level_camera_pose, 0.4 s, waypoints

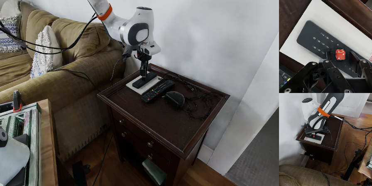R 12 482 717, 0 100 0, 14 0 99, 38. Camera 522, -2 64 77, 100 3 0
R503620429500600500514500599038

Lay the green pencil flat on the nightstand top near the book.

R502613423500600500511500599039
